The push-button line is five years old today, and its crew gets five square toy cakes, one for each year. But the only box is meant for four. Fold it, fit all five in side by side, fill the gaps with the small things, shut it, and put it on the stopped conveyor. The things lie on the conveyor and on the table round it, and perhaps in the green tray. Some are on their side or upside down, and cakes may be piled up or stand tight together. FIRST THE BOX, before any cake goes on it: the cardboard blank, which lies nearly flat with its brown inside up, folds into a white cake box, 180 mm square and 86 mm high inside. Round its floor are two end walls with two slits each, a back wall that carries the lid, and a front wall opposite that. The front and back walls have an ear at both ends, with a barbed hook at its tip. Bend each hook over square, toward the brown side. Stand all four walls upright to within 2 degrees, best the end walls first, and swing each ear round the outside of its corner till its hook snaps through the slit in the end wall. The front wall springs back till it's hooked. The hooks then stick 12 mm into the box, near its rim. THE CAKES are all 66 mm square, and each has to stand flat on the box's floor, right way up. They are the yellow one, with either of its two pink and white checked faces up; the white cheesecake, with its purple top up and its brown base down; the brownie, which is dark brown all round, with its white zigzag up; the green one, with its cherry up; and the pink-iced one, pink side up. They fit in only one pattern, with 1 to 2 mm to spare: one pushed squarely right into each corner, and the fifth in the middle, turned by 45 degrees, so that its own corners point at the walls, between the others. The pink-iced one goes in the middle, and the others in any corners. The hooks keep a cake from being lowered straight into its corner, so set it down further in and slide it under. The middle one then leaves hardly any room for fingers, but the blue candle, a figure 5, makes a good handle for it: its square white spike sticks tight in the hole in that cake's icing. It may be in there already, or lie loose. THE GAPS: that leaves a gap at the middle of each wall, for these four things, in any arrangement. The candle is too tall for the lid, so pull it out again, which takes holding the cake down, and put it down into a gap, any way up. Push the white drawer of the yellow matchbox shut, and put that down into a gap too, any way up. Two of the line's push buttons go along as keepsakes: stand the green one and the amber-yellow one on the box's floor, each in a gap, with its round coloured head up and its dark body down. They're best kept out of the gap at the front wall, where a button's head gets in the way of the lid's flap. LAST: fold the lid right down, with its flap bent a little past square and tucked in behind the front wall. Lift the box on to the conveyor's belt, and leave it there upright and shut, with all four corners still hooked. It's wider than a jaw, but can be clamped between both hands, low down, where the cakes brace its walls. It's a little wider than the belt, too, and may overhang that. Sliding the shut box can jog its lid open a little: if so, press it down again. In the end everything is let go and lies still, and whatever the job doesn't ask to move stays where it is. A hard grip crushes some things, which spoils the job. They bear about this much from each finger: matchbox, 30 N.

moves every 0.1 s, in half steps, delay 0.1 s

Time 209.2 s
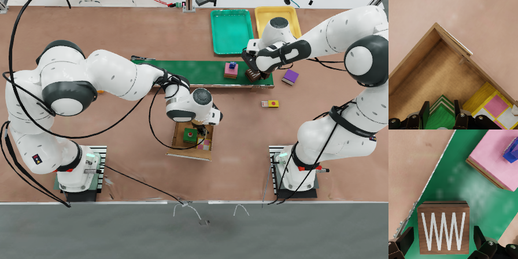C571 R578760423500600499449500586086e618615346 L503771346499600499560500420039e412631334

L508510504
L504506500
hold
hold
L500496498
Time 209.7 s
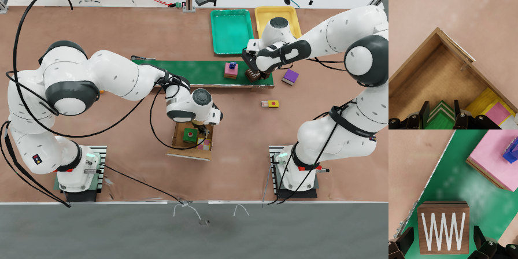C571 R578760423500600499449500586086e618615346 L504772347500600500561500421039e413632335

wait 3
L498496502
L498496502
L498496502
hold
L498510500
L498524500
L498524500
